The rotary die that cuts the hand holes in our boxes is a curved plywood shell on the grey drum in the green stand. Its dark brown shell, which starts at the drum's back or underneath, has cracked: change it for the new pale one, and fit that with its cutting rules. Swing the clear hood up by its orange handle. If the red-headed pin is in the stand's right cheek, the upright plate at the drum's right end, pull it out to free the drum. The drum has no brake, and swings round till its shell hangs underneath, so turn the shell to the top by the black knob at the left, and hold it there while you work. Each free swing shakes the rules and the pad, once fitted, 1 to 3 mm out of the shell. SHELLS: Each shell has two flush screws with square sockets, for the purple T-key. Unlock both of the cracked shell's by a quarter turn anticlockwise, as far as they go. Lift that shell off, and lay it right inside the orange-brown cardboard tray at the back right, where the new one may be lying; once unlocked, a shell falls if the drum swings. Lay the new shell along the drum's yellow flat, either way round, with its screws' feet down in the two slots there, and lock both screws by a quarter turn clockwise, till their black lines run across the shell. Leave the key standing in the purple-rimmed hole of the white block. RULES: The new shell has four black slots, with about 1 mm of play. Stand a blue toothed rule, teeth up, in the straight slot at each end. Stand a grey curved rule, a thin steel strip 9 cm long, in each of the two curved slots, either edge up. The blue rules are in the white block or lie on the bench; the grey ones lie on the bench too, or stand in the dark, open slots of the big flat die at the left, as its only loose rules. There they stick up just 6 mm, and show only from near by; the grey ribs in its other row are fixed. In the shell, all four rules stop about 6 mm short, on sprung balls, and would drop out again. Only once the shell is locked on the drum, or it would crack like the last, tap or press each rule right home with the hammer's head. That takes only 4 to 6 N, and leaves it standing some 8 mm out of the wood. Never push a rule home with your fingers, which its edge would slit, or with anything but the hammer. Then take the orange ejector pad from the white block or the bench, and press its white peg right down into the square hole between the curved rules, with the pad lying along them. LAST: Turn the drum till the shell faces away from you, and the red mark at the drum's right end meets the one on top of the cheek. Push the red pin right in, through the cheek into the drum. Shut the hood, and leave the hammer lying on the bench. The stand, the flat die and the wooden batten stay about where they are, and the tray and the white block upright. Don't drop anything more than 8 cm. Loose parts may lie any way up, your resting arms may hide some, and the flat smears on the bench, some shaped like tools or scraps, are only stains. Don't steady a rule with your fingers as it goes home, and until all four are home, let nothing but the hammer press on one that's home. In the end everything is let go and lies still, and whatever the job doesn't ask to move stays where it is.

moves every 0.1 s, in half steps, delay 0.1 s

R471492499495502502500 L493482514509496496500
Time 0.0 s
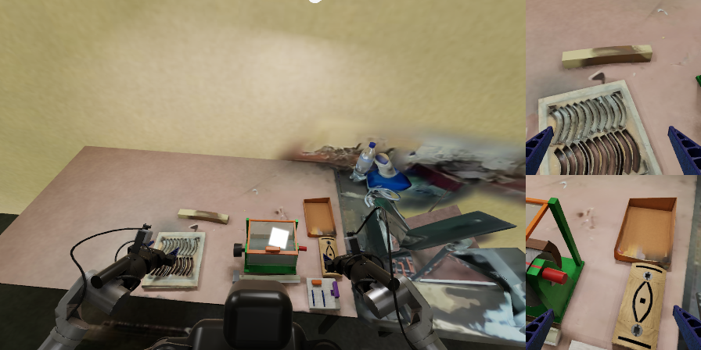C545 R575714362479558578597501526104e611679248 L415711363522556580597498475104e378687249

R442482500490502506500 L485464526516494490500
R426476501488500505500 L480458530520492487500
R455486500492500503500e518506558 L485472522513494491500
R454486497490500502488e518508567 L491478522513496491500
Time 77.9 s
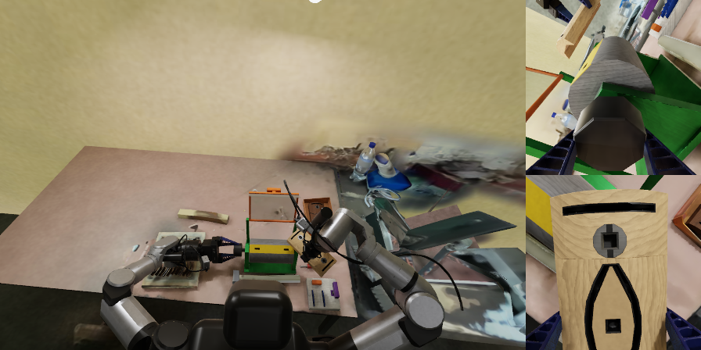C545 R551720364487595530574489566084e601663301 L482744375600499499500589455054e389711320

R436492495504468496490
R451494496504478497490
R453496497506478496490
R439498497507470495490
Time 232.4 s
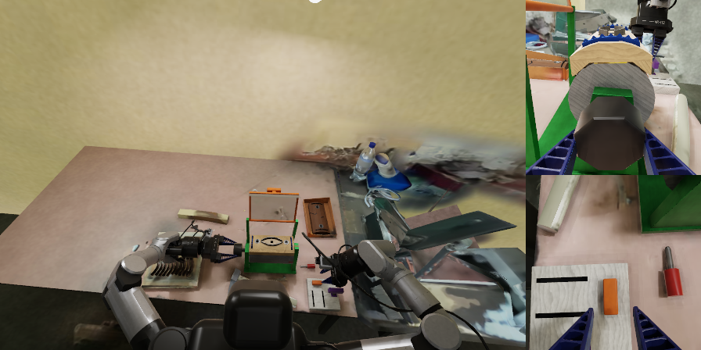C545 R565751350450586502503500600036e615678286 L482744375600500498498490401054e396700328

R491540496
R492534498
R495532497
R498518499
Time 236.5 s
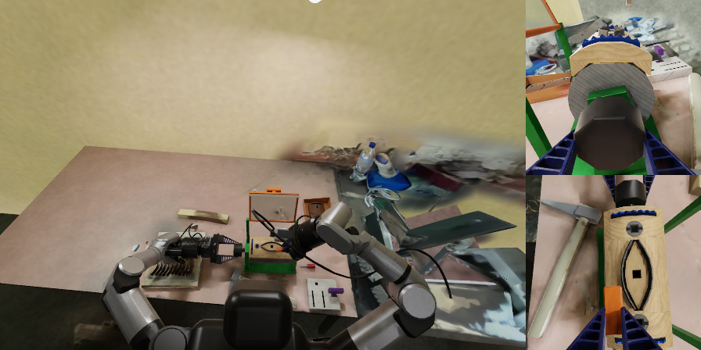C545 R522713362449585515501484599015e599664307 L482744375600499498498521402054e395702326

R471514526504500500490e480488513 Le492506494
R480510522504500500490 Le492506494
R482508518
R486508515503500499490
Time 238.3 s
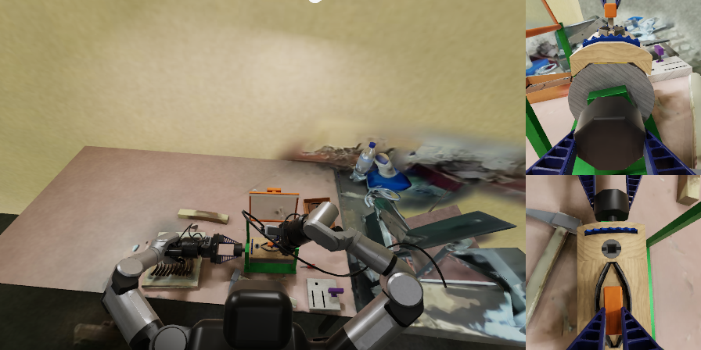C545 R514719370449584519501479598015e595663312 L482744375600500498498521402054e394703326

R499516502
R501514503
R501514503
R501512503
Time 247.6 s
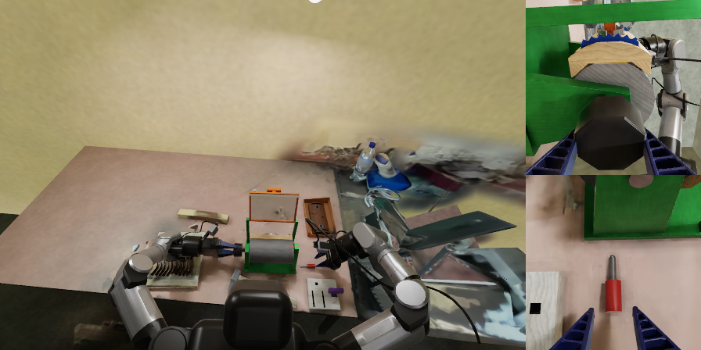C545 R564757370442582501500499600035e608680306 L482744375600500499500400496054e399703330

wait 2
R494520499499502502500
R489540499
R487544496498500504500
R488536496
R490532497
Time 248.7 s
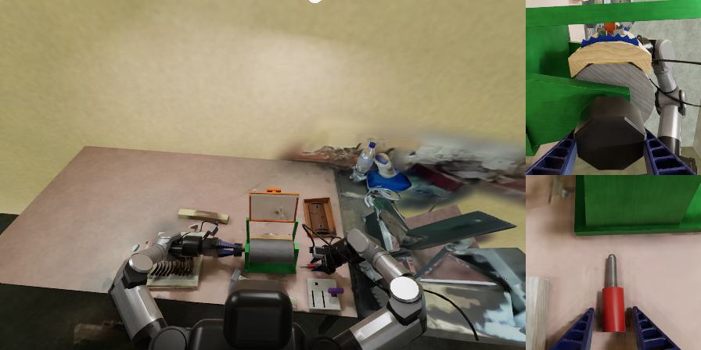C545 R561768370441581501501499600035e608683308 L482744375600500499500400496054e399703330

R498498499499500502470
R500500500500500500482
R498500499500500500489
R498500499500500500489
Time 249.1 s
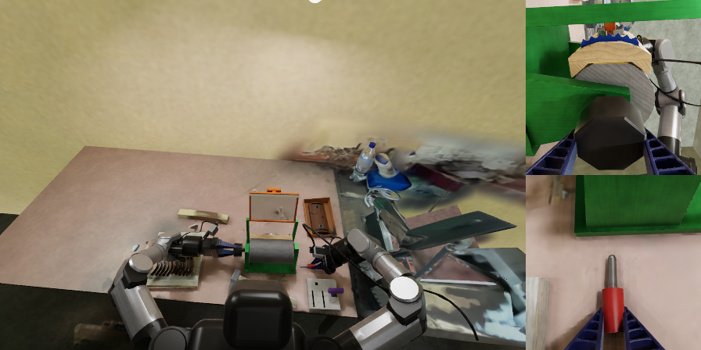C545 R561768370440580501501500600018e608683308 L482744375600500499500400496054e399703330

R498498499500500500489
R500482500
R500464500
R499452502
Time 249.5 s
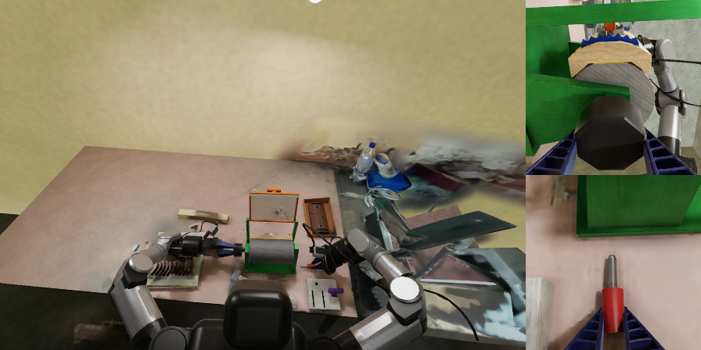C545 R561766369441580501501500600018e608682308 L482744375600500499500400496054e399703330

R497452501
R497470501
R497488501
hold
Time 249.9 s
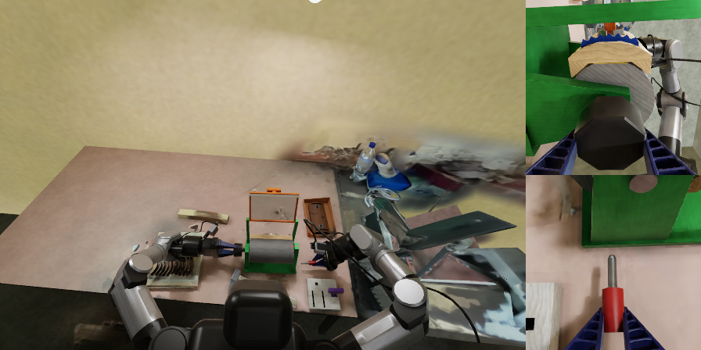C545 R561760370441580501501500600018e608680306 L482744375600500499500400496054e399703330

hold
R504470506510498507490
R507442513520498514490
R508424520522498518490
R506420519522498518490
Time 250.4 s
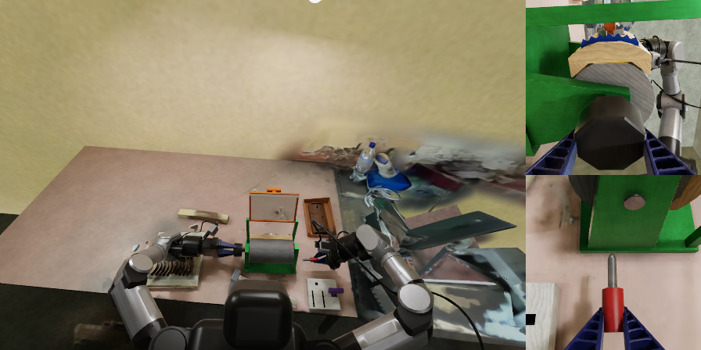C545 R562752371435576507500491600018e610680302 L482744375600500499500400496054e399703330

R498422521525498517490
R488426519525498517490
R481456511515500510490
R485486504
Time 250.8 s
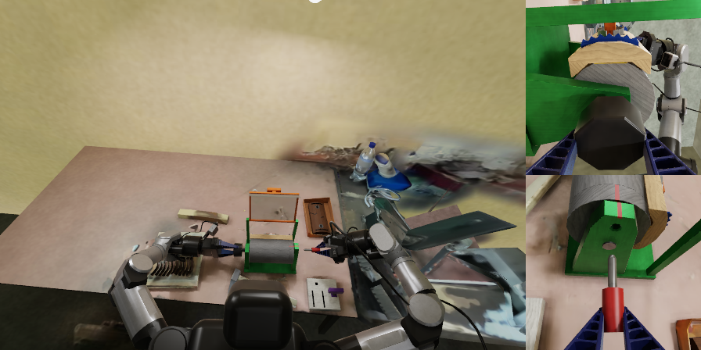C545 R561738375427566517501475597018e612679296 L482744375600500499500400496054e399703330

R486500497
R488498501
R488498501
R488498501
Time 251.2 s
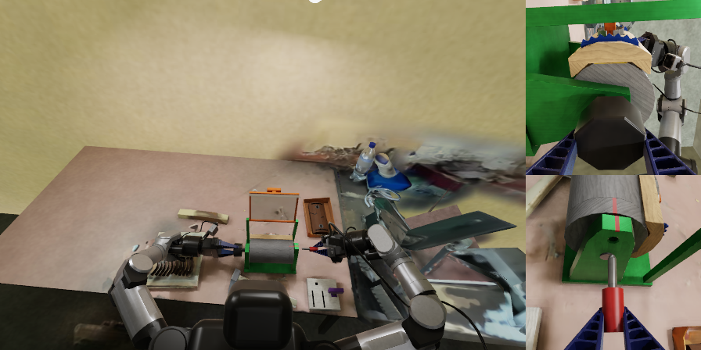C545 R558737375427565518501474597018e612678295 L482744375600500499500400496054e399703330

R491498500
R495498502
hold
hold
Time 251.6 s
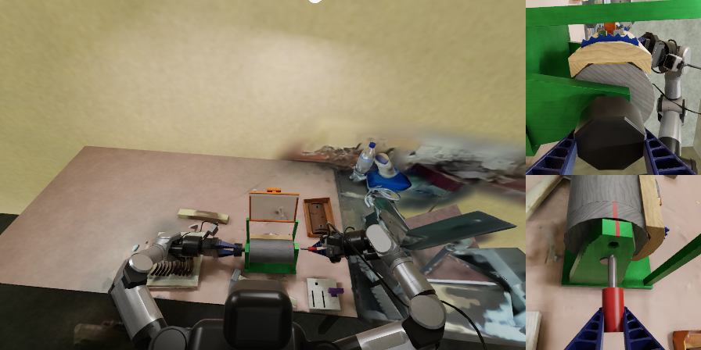C545 R557737375427565518501474597018e612678295 L482744375600500499500400496054e399703330

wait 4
R493498501 L501500498496502500490
R486496502 L501500498491502500490
R479496501
R478498500
R478500500
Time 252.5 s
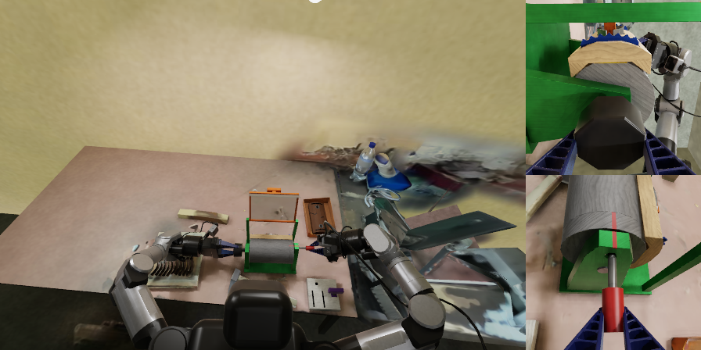C545 R554736375427565519502474597018e612678296 L482744375600500498500400500054e399704330

R478500500
R479500501 Le492508494
R481500502 Le492508494
R490500502
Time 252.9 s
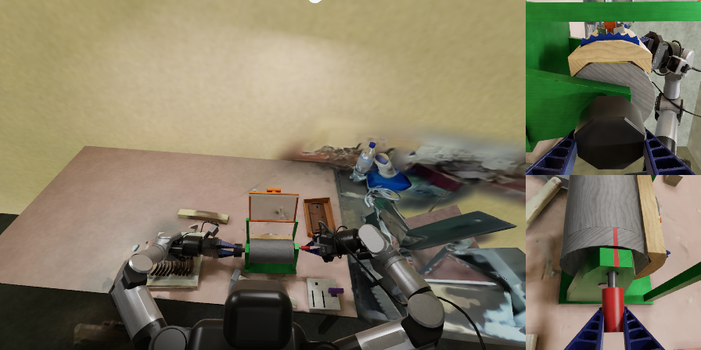C545 R550736375427565518501474597018e612678297 L482744375600500497500400500054e399704330

R493500501
R491500500
R490500502
R490500502
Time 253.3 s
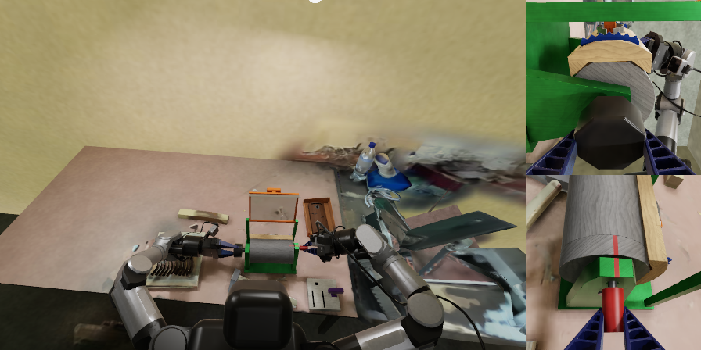C545 R548736375427565518501474597018e611678297 L482744375600500497500400500054e399705330

R490500502
R490500502
R493500501
R493500501 Le494506495
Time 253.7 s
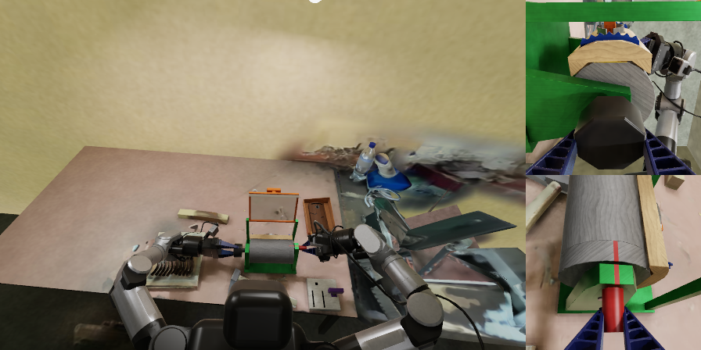C545 R547736375427566518501474597018e611677297 L482744375600500497500400500054e398705329

R495500502 Le494506495
R495500502
R495500502
R495500502
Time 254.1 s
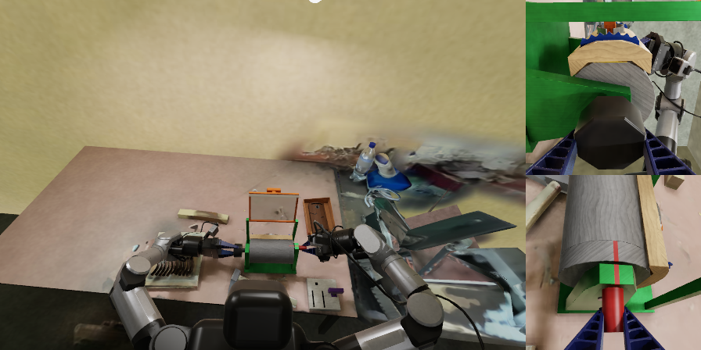C545 R547736375427566519501474597018e611677298 L482744375600500497500400500054e398706329

R495500502
R493500501
R493500501
R495500502
R495500502
R495500502
R495500502
R495500502499498502519 L499500502500498500523
R495500502499498502519 L499500502500498500523
R498500499500500500514 L497502501500500500519
L495506502
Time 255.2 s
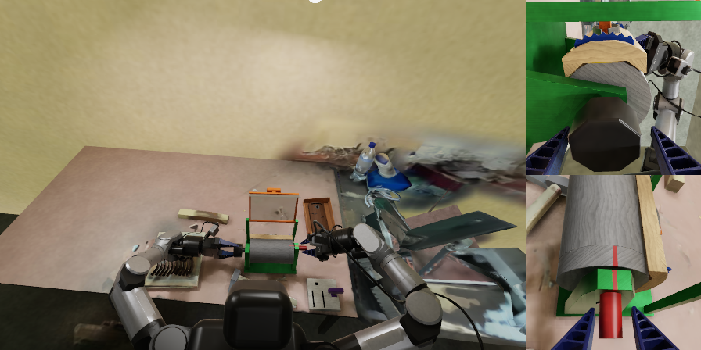C545 R545736376426565518501474597034e611677298 L482743375600499498499400500074e398706329

L496508503
L496508503
L496508503
R513484500 L467506504
R522472500 L445506502
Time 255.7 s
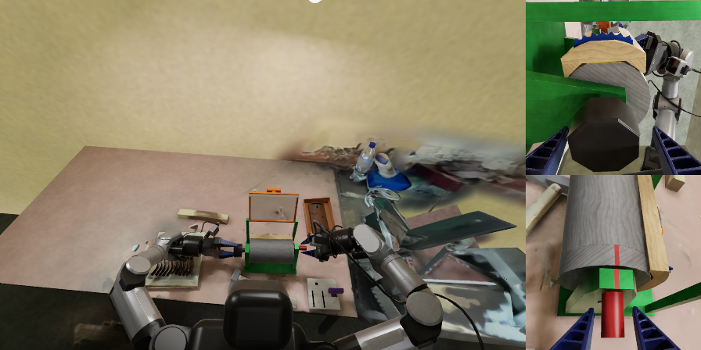C545 R546736375427565518501475597035e611677298 L482743375600498497498400500076e398706329

R519472503 L446508505
R513480502 L461502503
R511484501 L465494503
R511486501 L468492502
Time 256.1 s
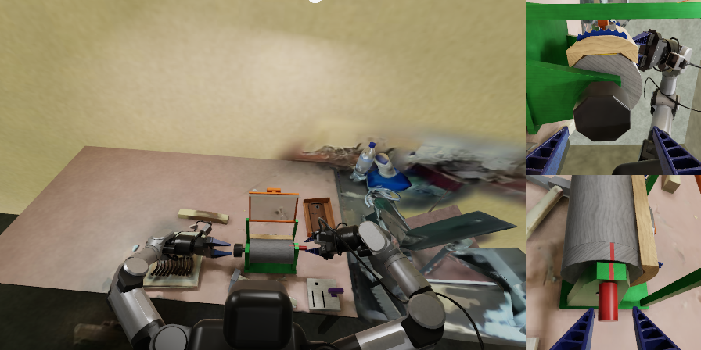C545 R549731375427566518501474597035e611677297 L473742375600498497498400500076e396706328

R509488500 L475494501
R506490501 L481496502
R504492500 L483498503e487506489
R504492500 L484500501e487508489
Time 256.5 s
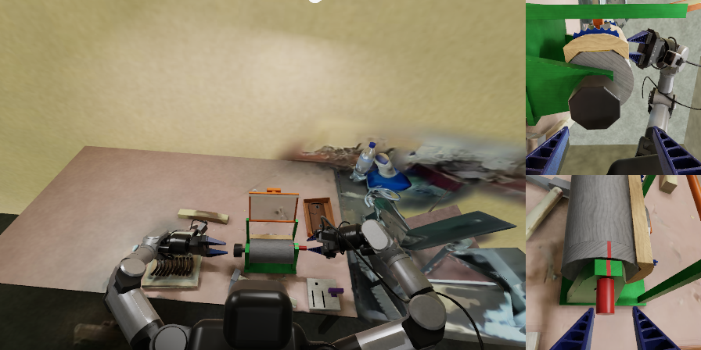C545 R551729375427566518501474597035e611677297 L469740375600499497499400500076e395705327

R504494500 L485498504
R504494500 L486500502
R503494499 L486500502
R503494499 L487500503
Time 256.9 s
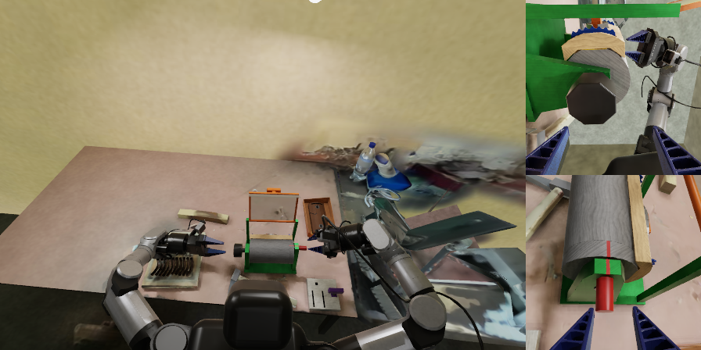C545 R552728375427566518501474597035e611676296 L467739375600499497499400500076e393706325

R503496499 L490502502
L495504502
L495504502
L497504501
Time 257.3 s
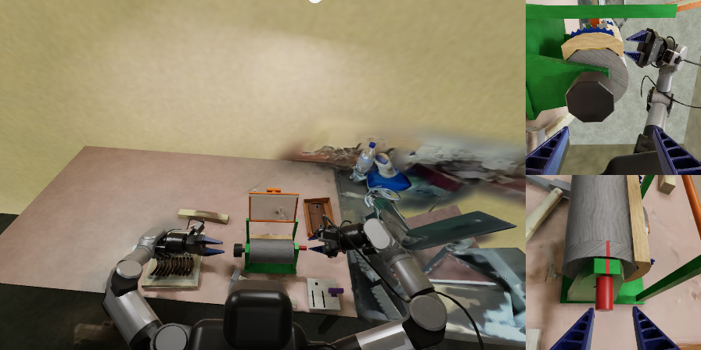C545 R552728375427565518501474597035e611676296 L466738375600499497499400500076e393706325

L497506501
L497506501
L497504501
L497504501
L497504501
L497504501
L497504501
L497504501
L497504501
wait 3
R500468500495514497500
R501436498489530495500
R491406504493532496506
R484400510495532497506
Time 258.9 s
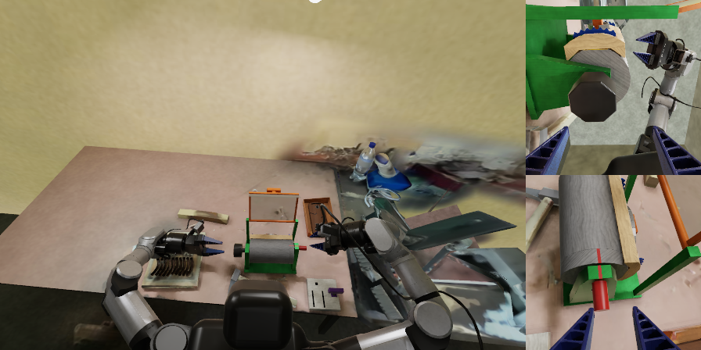C545 R552719375431568525515480597036e611674294 L466739375600499498499400500076e393706325

R479396519496534498510
R475396523494534499507
R473400527494534499510
R472406529496536500507
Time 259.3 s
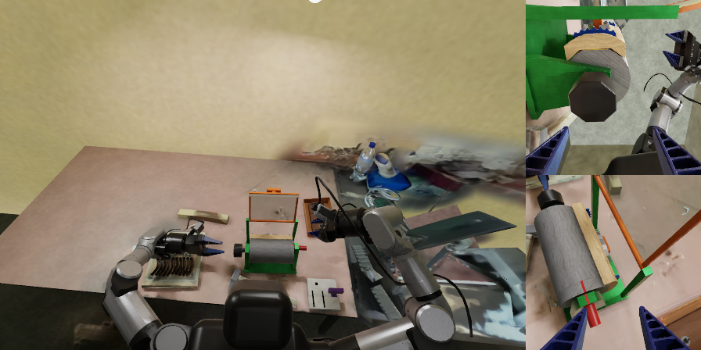C545 R549699379440571537540486591048e608669296 L466739375600499498499400500076e393706325

R471414530497536501510
R471420532497534501507
R470430534496536500510
R470436534496536500507
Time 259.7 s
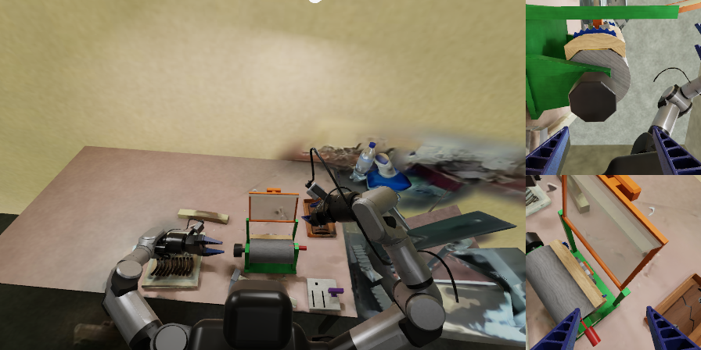C545 R543682386451572550563489577060e599661302 L466739375600499498499400500076e393706325

R468448533495536502507
R466454532496536503500e430448510
R463464529497538501505e427450504
R465468530497540501500
